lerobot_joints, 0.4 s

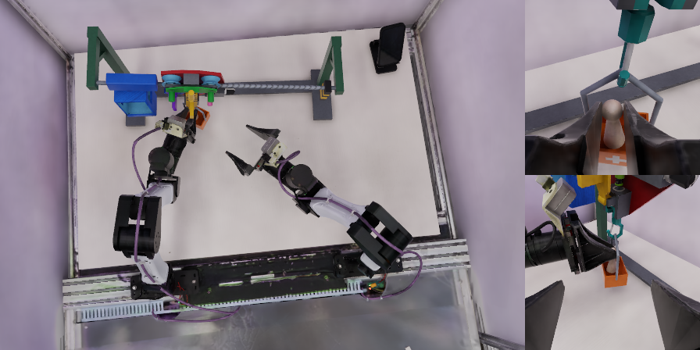R joints 42 99 44 64 -6 0, 357 41 233, 66 73 17, 75 -67 0, 86. L joints -9 111 42 73 16 -1, 486 176 144, 90 -42 6, -43 -90 1, 19. Camera 40 21 1391, 19 -3 -98, -10 -99 1
{"right_j1.pos": 41.5, "right_j2.pos": 98.5, "right_j3.pos": 44.5, "right_j4.pos": 64.0, "right_j5.pos": -6.1, "right_j6.pos": 0.1, "right_grip.pos": 100, "left_j1.pos": -9.3, "left_j2.pos": 111.5, "left_j3.pos": 42.4, "left_j4.pos": 73.0, "left_j5.pos": 15.7, "left_j6.pos": -1.0, "left_grip.pos": 22}

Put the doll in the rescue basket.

{"right_j1.pos": 41.5, "right_j2.pos": 98.5, "right_j3.pos": 44.5, "right_j4.pos": 64.0, "right_j5.pos": -6.1, "right_j6.pos": 0.1, "right_grip.pos": 100, "left_j1.pos": -10.0, "left_j2.pos": 115.1, "left_j3.pos": 42.0, "left_j4.pos": 78.1, "left_j5.pos": 15.6, "left_j6.pos": -0.4, "left_grip.pos": 16}
